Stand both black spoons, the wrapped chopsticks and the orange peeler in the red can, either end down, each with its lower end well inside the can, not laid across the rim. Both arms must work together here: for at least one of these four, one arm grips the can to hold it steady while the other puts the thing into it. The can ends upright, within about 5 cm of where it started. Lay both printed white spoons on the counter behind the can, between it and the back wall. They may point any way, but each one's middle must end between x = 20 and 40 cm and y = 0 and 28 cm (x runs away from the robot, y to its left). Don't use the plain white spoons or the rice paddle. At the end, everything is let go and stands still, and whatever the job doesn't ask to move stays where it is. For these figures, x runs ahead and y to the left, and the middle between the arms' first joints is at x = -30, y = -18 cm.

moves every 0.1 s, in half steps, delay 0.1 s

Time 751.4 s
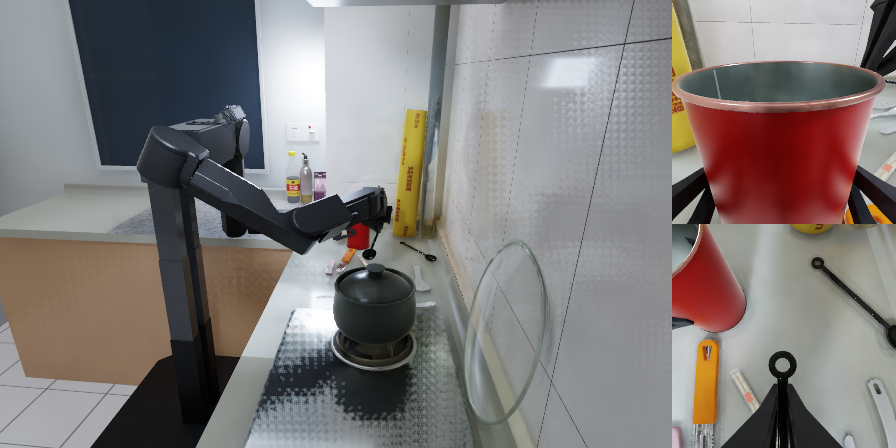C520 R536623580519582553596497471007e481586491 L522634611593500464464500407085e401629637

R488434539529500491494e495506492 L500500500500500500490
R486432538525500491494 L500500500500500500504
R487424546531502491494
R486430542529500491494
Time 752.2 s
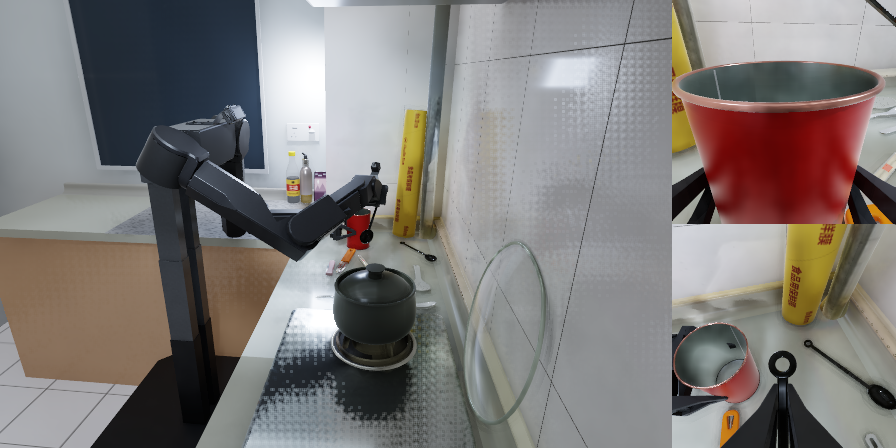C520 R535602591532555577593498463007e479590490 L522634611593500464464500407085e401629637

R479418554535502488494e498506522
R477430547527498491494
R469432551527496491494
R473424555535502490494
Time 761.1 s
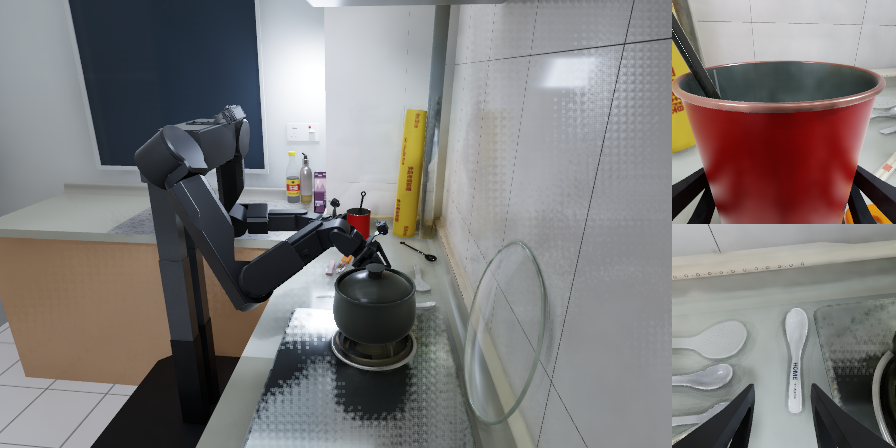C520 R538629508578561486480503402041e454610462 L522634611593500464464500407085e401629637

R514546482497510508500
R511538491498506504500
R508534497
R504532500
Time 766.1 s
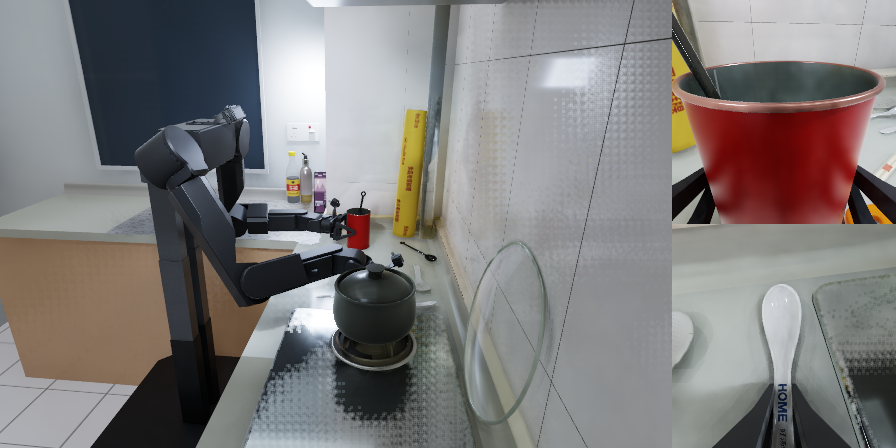C520 R548650504576562481475501403013e452615471 L522634611593500464464500407085e401629637

R492464501
R486422503
R500406536497480494490
R514402561497462488490
R518422573499462488490
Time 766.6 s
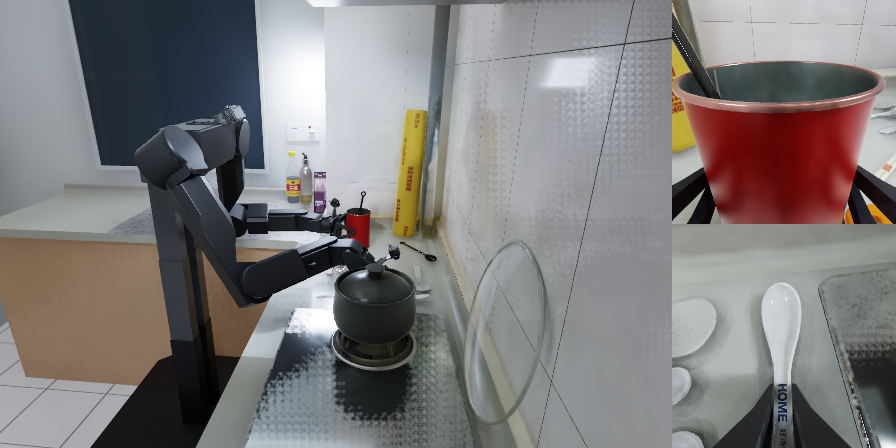C520 R544644509573567487482501402013e453613468 L522634611593500464464500407085e401629637

R513446569499466490490
R508468556498474496490
R508468559498474496490e515492511
R513466567499470494490e518492514
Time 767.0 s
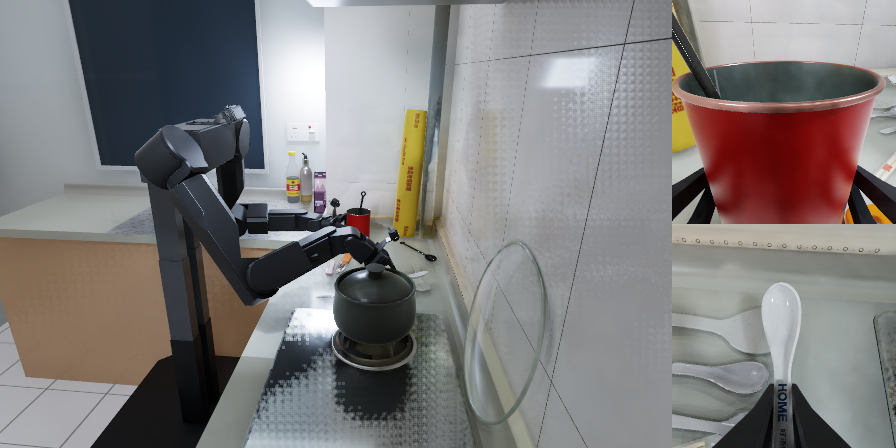C520 R545637522575566503504500400013e457610468 L522634611593500464464500407085e401629637

R511470569501474494490
R513470567501476494490
R515472569499474494490
R509480571498474496490
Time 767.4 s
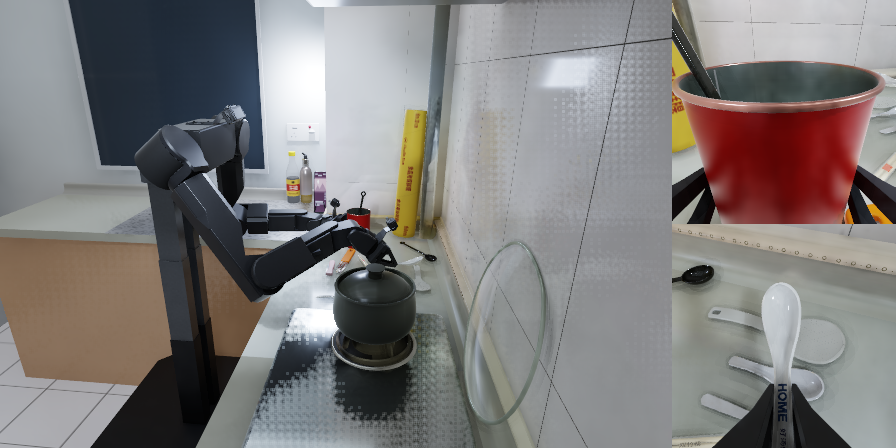C520 R545634536574565519524502403013e459609471 L522634611593500464464500407085e401629637

R507484572498474496490
R509484571498472496490
R509486567498474496490
R509488567498474496490
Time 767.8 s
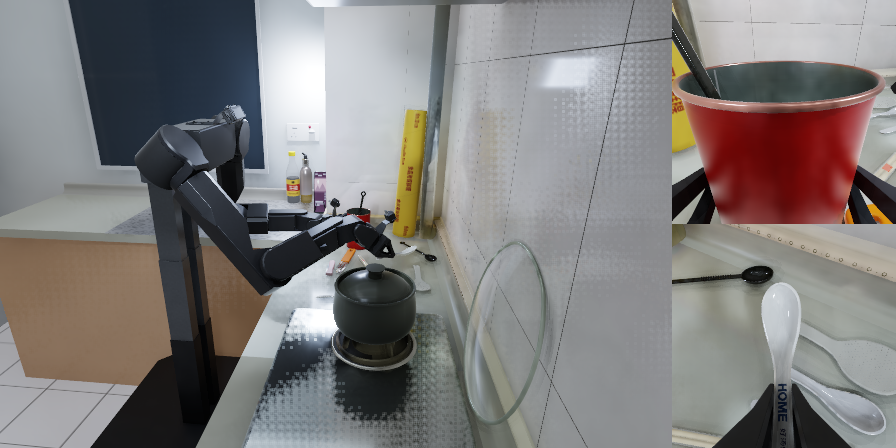C520 R545633551568565534543502410013e464607476 L522634611593500464464500407085e401629637

R507492572498472496490
R509492563498474496490e524484534
R507496564498474496490e524482534
R509500563500474496490
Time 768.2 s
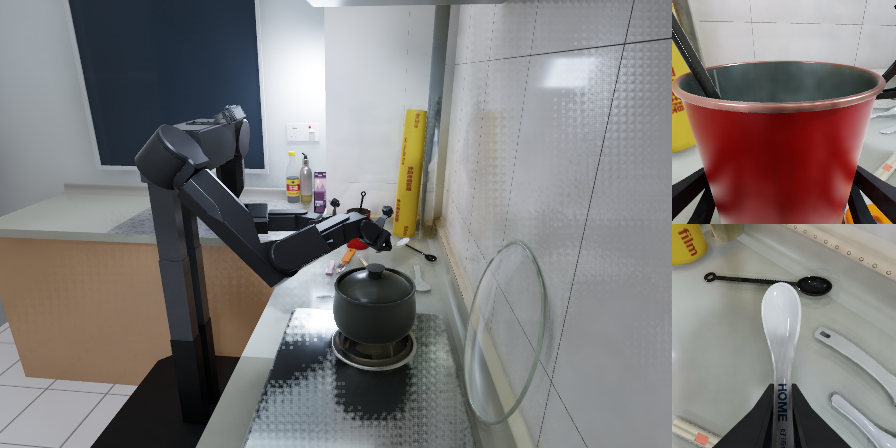C520 R544634566560565547561502421013e468604482 L522634611593500464464500407085e401629637

R513496551498478496490
R509506551496476496490
R502520560496470498490
R505522548496478498490
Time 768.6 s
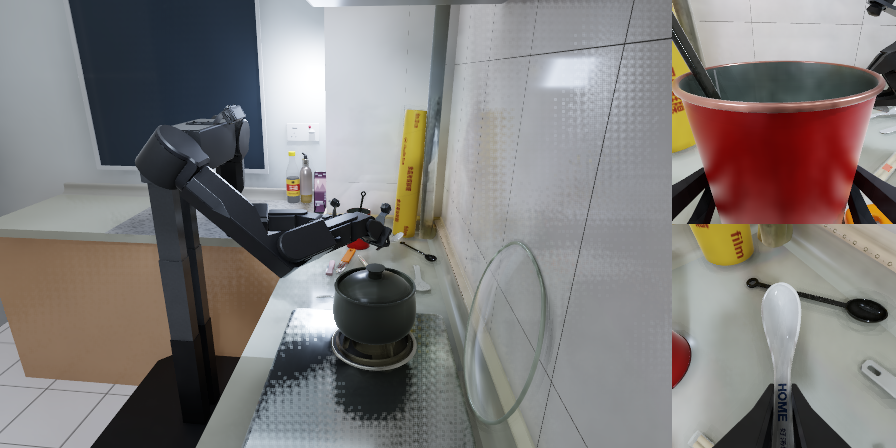C520 R543636579549564559576502435013e472600488 L522634611593500464464500407085e401629637

R510530521496488496490
R510538503496494496490
R510540495494498499490
R506530499496496498490
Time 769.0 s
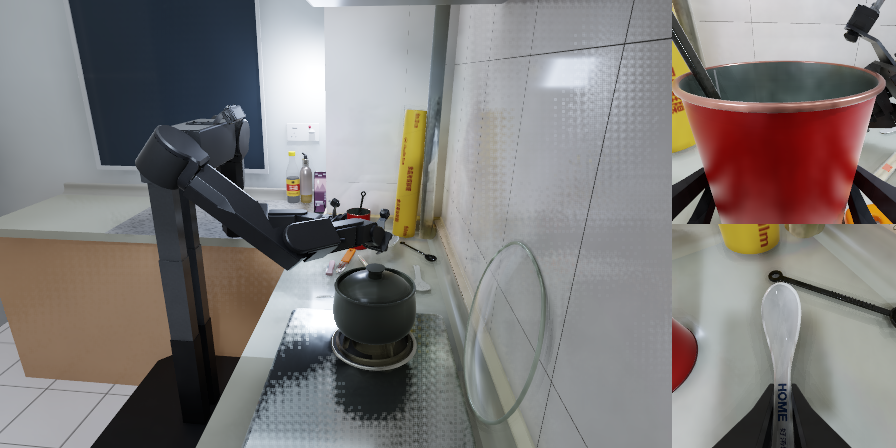C520 R543644584544564563581502442013e475598494 L522634611593500464464500407085e401629637

R504514504498496496490
R506512499
R504512500
R502512502
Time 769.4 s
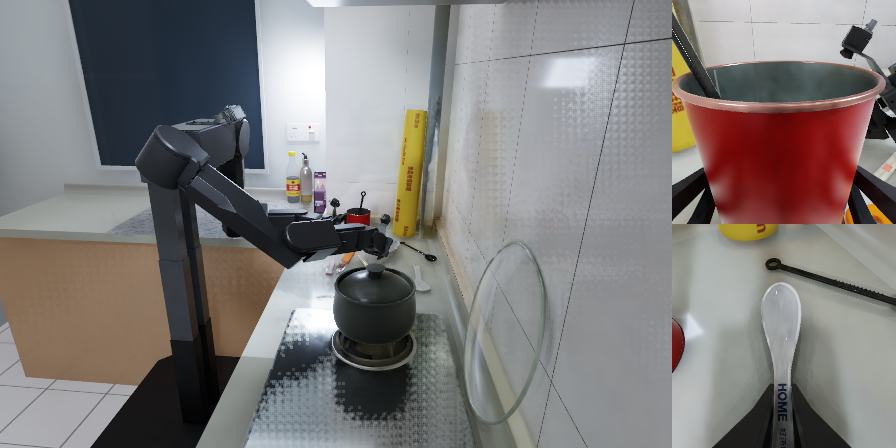C520 R544648584543564563582502442013e475598496 L522634611593500464464500407085e401629637

R502510504
R504510502
R504510502
R504508500
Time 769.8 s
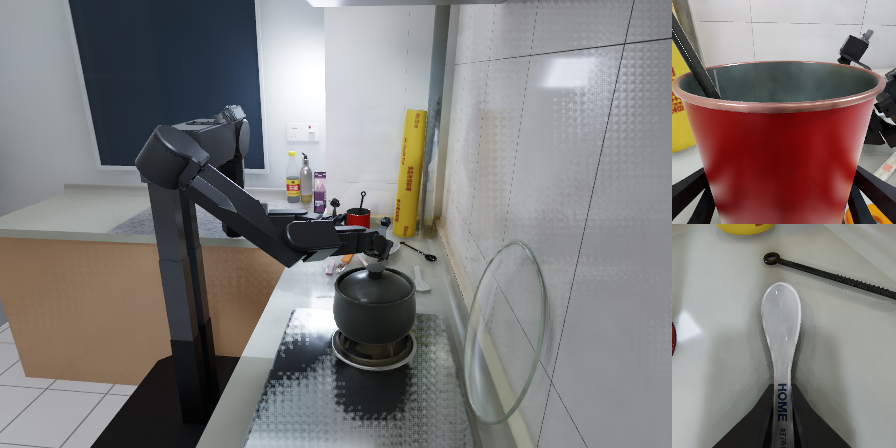C520 R544650584544564564582502442013e475598497 L522634611593500464464500407085e401629637

hold
hold
hold
hold
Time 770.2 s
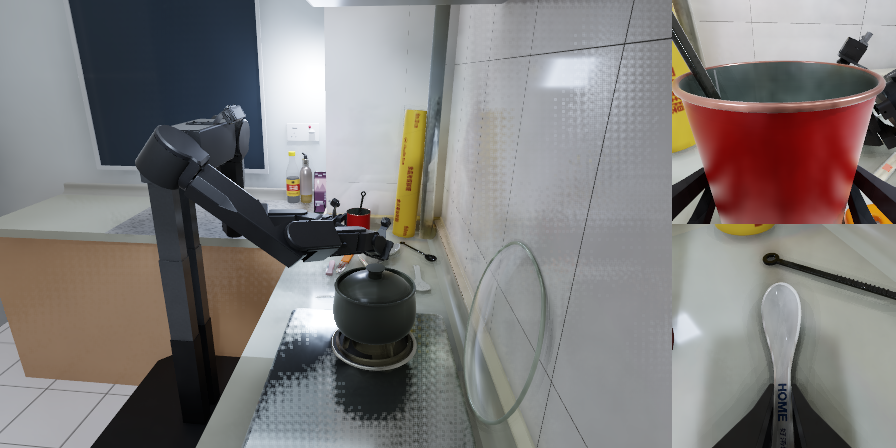C520 R545650585544563564582501442013e475597498 L522634611593500464464500407085e401629637

hold
hold
hold
hold
R502500498498500500519
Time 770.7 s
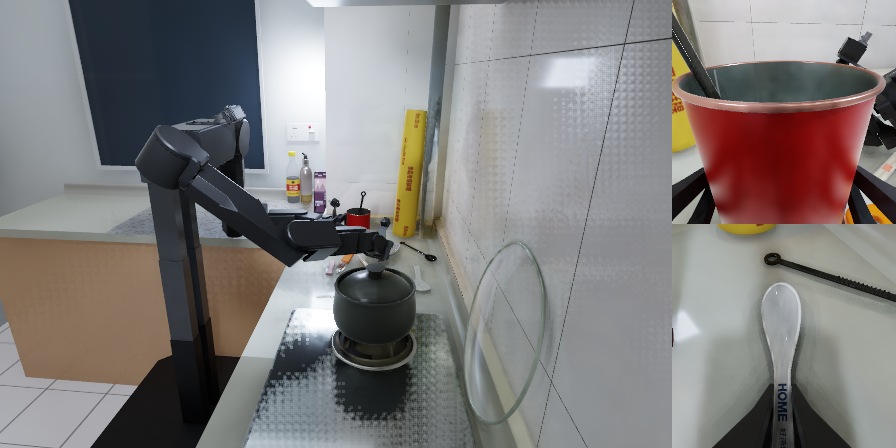C520 R545650585544563564582500443013e475597498 L522634611593500464464500407085e401629637

R502500498498500500519
R500502498498500500515
R501502494
R503502494
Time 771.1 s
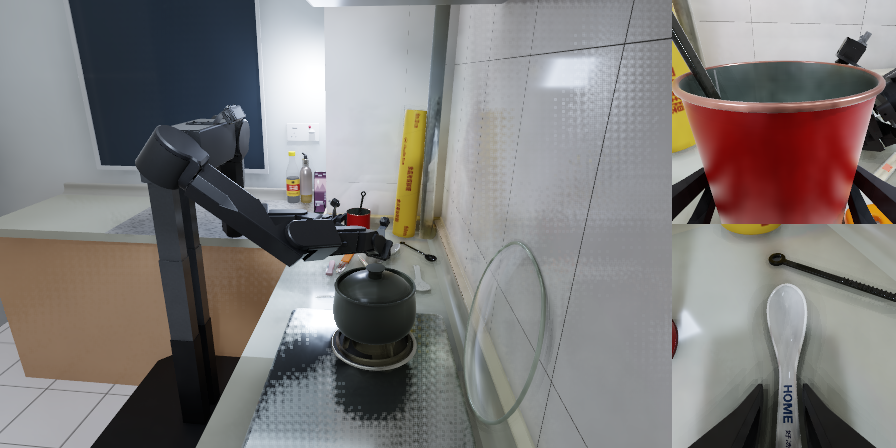C520 R544650586543563564583500444029e475597498 L522634611593500464464500407085e401629637

R504500496
R503502494
R495474486
R488446479
R489428475506500497500
R479428472510498497521 L500500500500500500516
R467432469512496497521 L500500500500500500516
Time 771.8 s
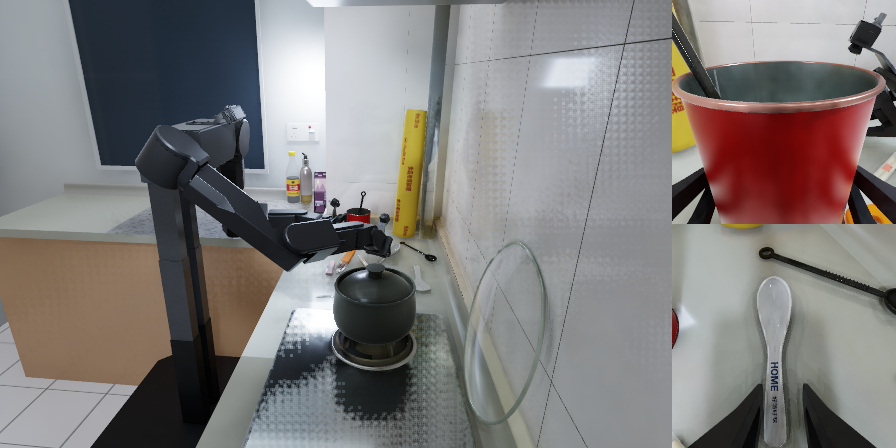C520 R543645579544567559582498442034e474597490 L522634611593500464464500407087e401629637

R461440456512496497511 L500500500500500498511
R472458467510498499500
R470462467510498497500 L479500508
R463464458510498497500 L455500517
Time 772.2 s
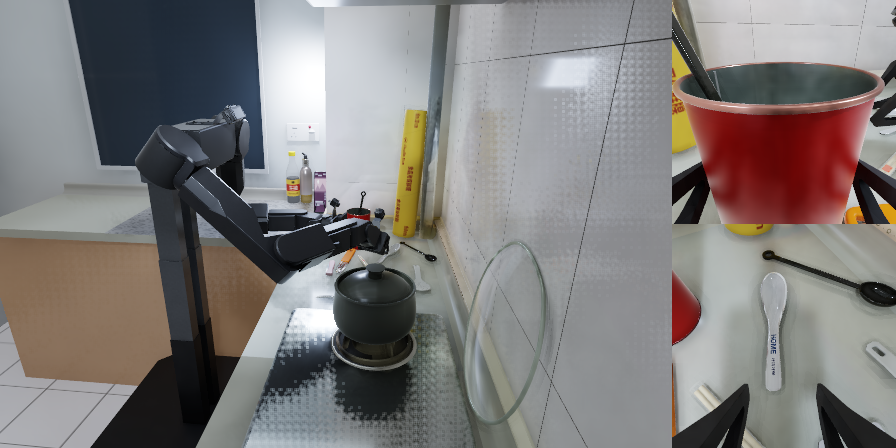C520 R538638571544566561582498443049e470599478 L522634611593499464464500407100e400629637

R454466444510496499500 L438504522
R471474453506500499500 L451496517
R472470461508498497500 L459470516506502499460
R462468460510496497500 L453450517510502499460
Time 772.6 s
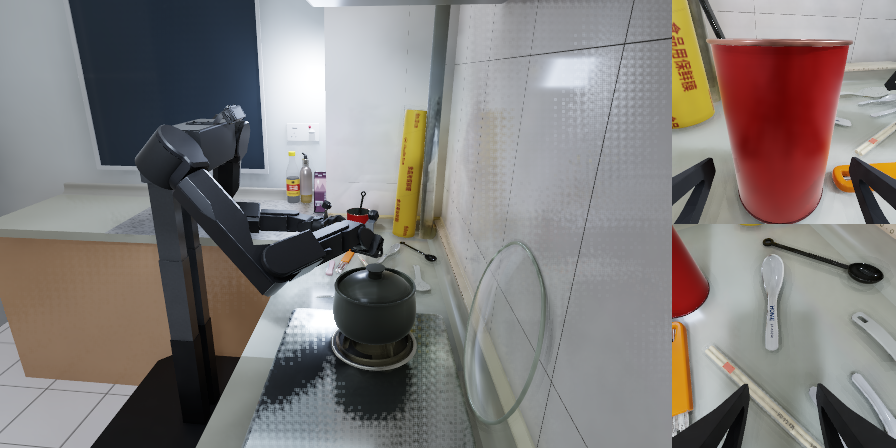C520 R531636560544565562582499443049e465601466 L513637614594502465465498406092e391626638

R454472442508498497500e449516437 L442444520512502499460
R469480449e457514452 L455460513508502499472
R468476459506500497500 L476450502514504499488
R463470456506498495500 L490438497521504504500
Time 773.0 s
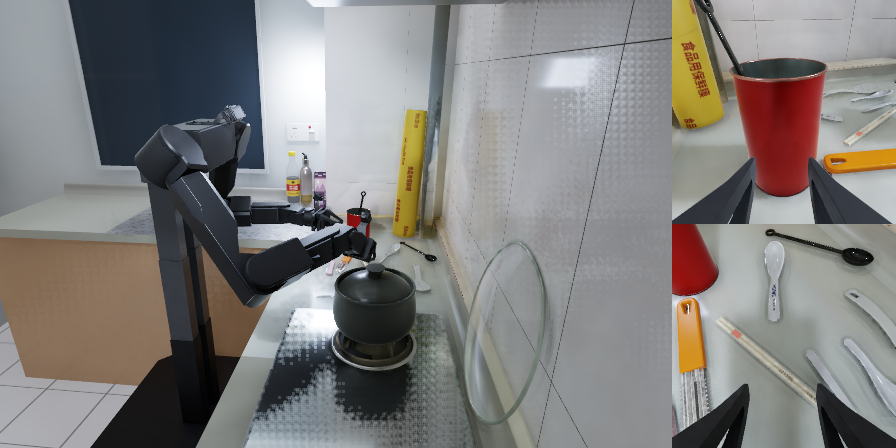C520 R525634550543564563582500443049e457603456 L504631617593507464464503407037e383622642

R456472440506498495500 L491422495522506502500
R467480451 L491436493516506498500
R466476459506498497500 L501446488516504500500
R459472458508498497500 L508452483521504504500
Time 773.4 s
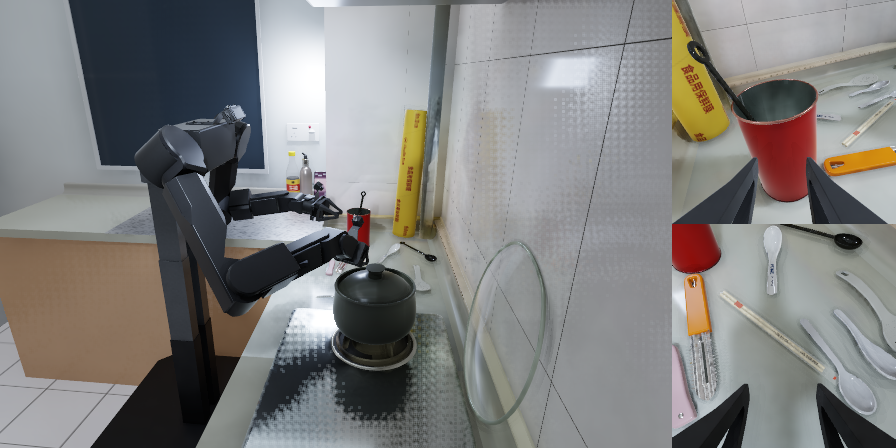C520 R518633540543565563583499444049e450602447 L504622617592518464462513408035e384620647

R454476440506500497500 L517434474522506500500
R467482451 L520436476516506496500
R468476459 L525442469514508495500
R461470458506498495500 L533458468518506502500
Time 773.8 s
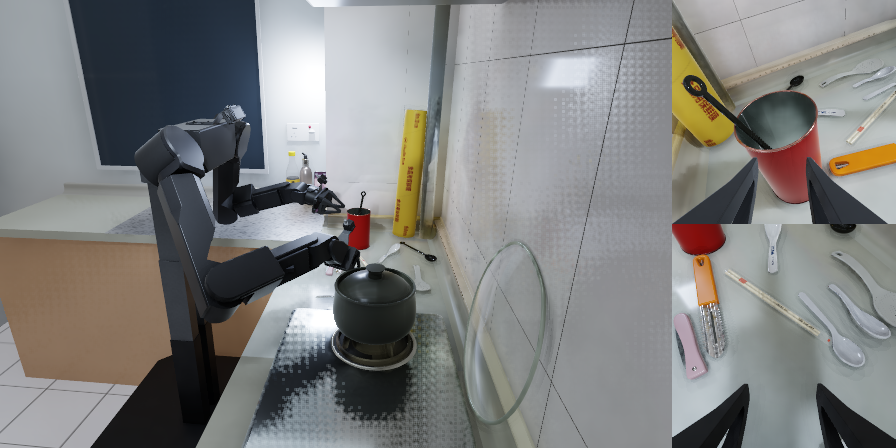C520 R511633530543565563582500443049e442600438 L506616615590528466460522411035e390619650

R452474441e435486450 L542448463520508502500
R465482453e448490463 L531448473516508496500
R466476463506500497500 L533460472516506498500
R459472458506498497500 L539478470519504506500
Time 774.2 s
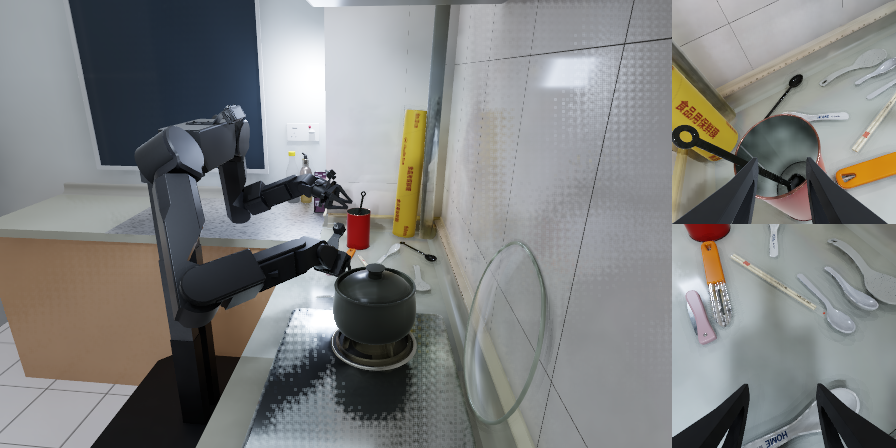C520 R504632520544564563582500443049e432597430 L513612611587537468456530415035e403619653

R451476439 L555466464520508502500
R465480455 L540474480516504500500
R466476461 L543490484515502505500
R459472458 L548502481519502510500
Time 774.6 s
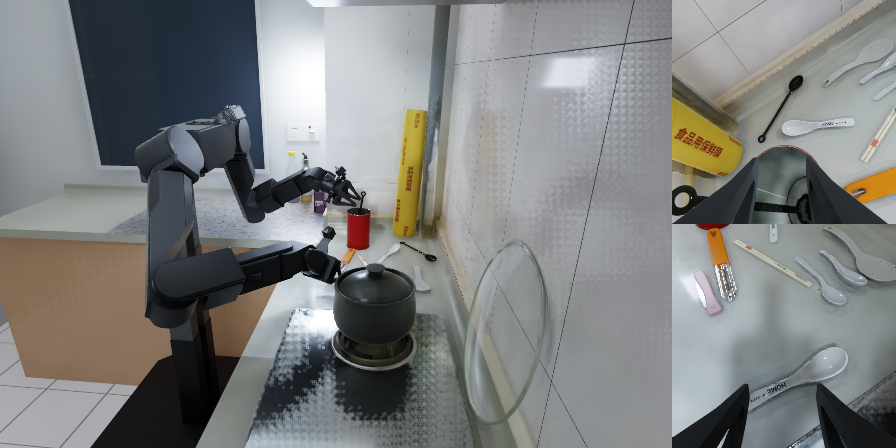C520 R497630509544564563582500443049e423590422 L520608606585545471453538421035e418618654

R452476441500500498500 L562494476521504508500
R465480455 L547488485515504505500
R464474467 L545502485513504507500
R460472462504498498500 L553510485519502510500
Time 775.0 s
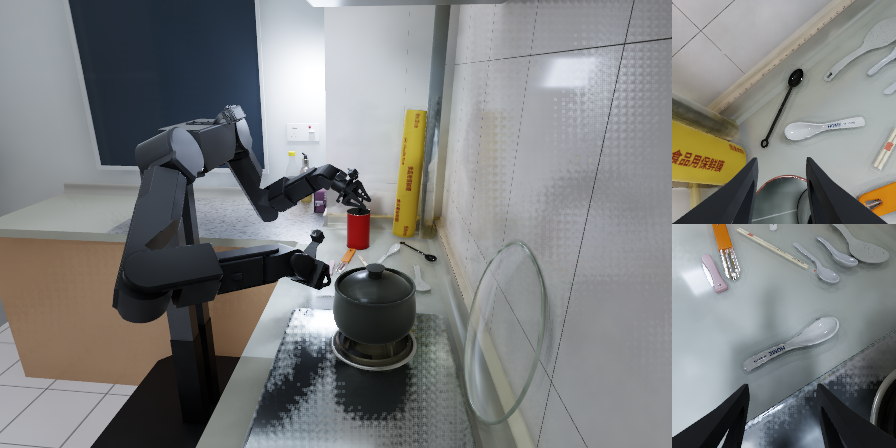C520 R490629499544564563582500443049e415581416 L529608601580554475448544427035e432616652

R450476443 L564506479521502512500
R468478461 L547498483511502507500
R469478471500498500500e464462486 L548508477513502509500
R467472471e462456486 L557520472522502514500
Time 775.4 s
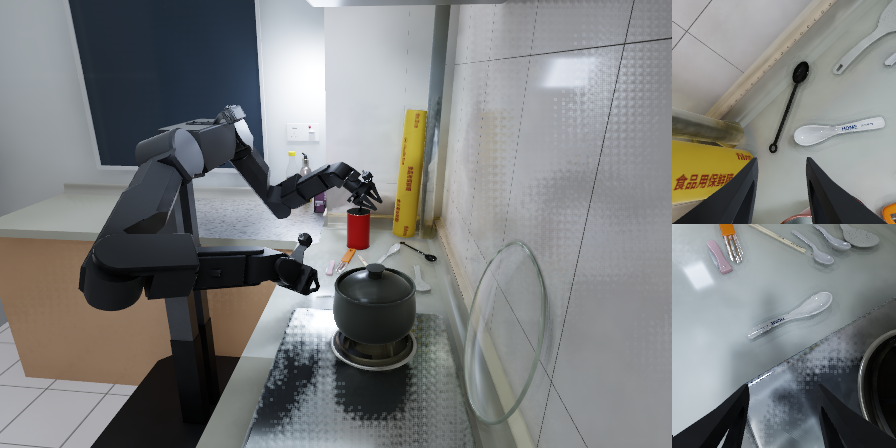C520 R483627489544565562582500442049e407571411 L538609600576563483444549433035e445612650

R466476463500500498500 L563512465515504512500
R482480478 L563510469517502512500
R493480507 L564526475522502518500
R498482516504496498500 L557522470516504514500
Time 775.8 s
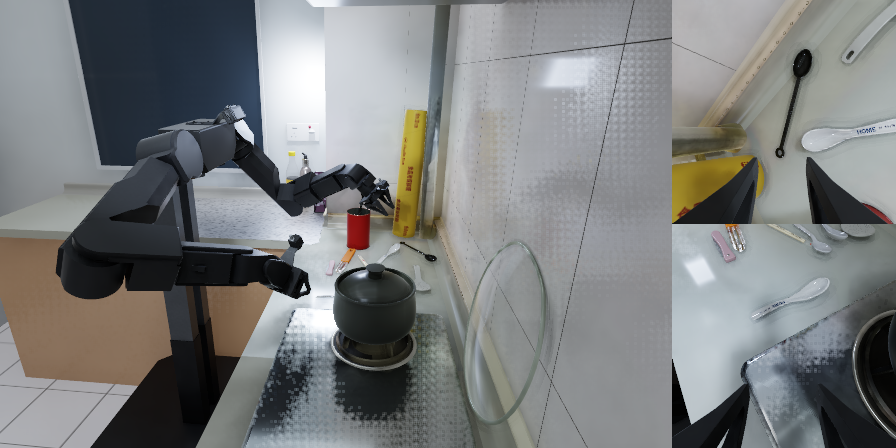C520 R478626483544567561581500442049e402564409 L549613596569572492438553442035e458608644

R499482514 L558522474518502514500
R499480514506498495500 L558534476524502520500
R501480514506498495500 L551526473518502516500
R497490510 L550528477518502514500e558454462
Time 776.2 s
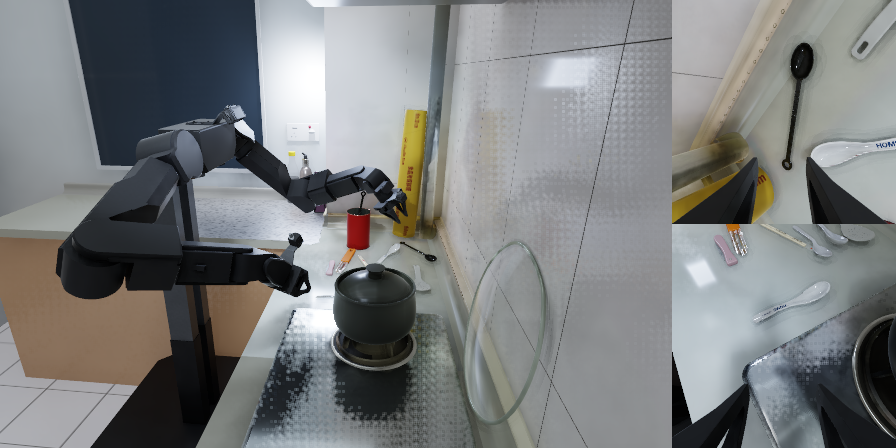C520 R478625483544566561582500442049e402564409 L560619591560580502431553450035e471601637

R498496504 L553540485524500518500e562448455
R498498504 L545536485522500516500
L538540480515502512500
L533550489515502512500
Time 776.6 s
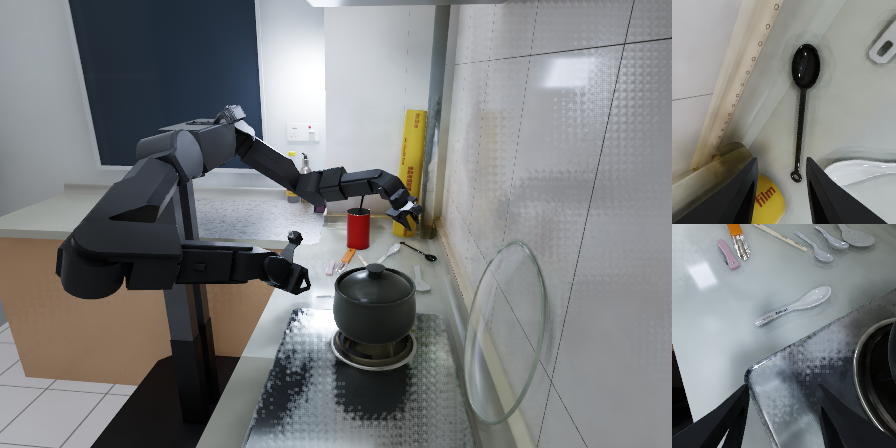C520 R478624484544565562582499443049e402564409 L569625589552584514426552458035e482593629

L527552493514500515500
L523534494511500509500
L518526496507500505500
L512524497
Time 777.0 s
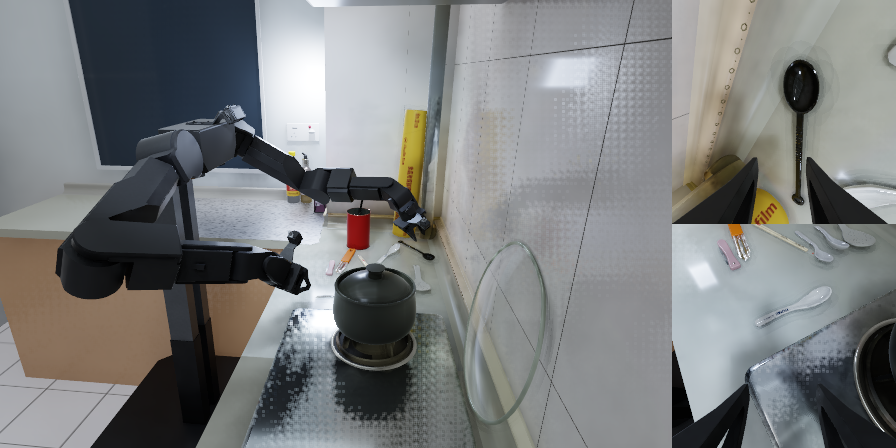C520 R478624484544565562582500443049e402564409 L574634588546587520422550463035e487588622

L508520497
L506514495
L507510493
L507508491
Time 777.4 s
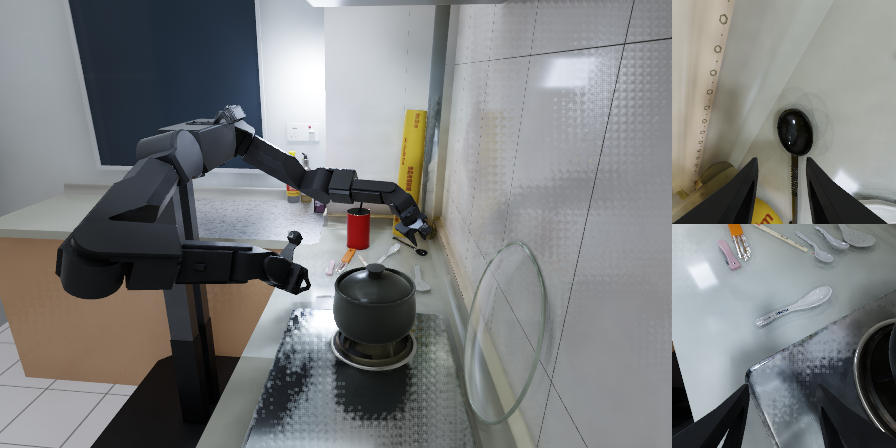C520 R478624484544565562582500443049e402564409 L575639590544587521421549463035e488588620

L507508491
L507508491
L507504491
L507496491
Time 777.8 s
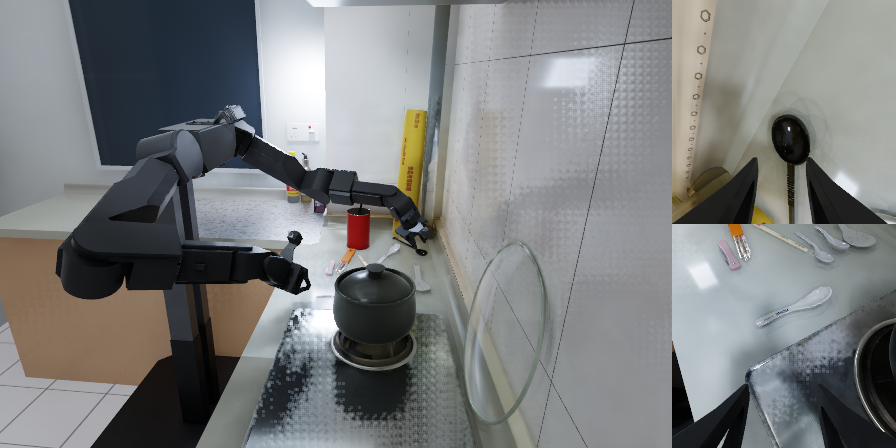C520 R478624484544565562582500443049e402564409 L575642590544587521421549463035e488588619

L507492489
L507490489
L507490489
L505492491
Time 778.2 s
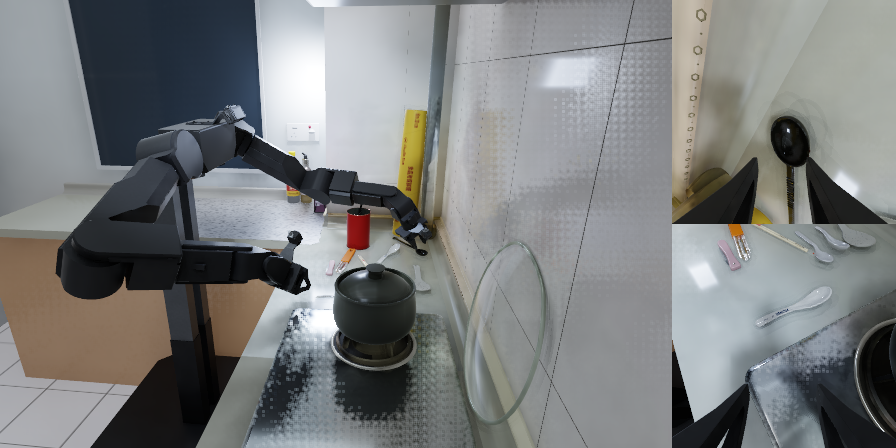C520 R478624484544565562582500443049e402564409 L575642589544587521421549463035e488587619

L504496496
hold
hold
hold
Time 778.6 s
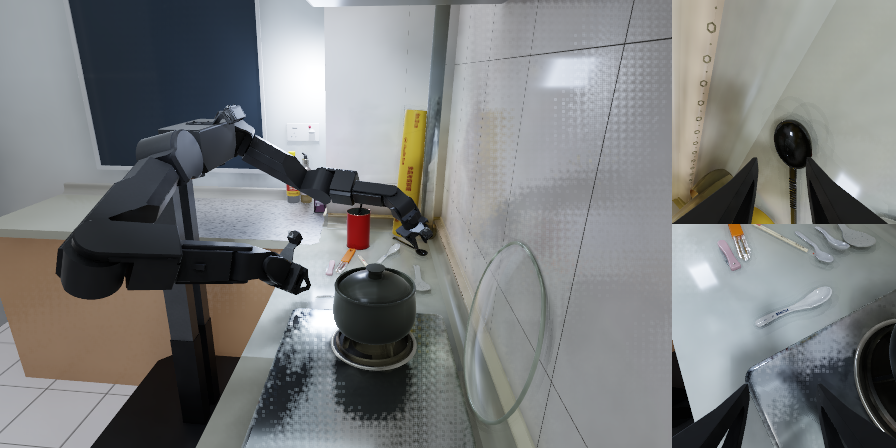C520 R478624484544565562582500443049e402564409 L576642589545587521421550463035e488587619

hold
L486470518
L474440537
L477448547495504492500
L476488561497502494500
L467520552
